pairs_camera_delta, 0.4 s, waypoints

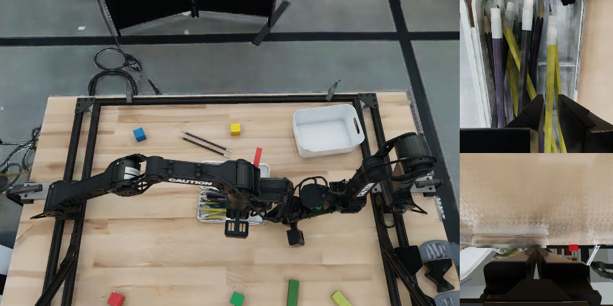R 105 185 1031, -87 29 40, 11 90 -42, 0. L 20 157 1011, -1 42 91, -7 91 -42, 11. Camera 1035, -1 -42 -91

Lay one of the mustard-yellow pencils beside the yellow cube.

R: position x=+4 y=+2 z=+4 rotation rx=+0.2 ry=+2.0 rz=-0.8 | L: position x=+0 y=+7 z=+14 rotation rx=-0.1 ry=+0.2 rz=+0.3 grip=-1
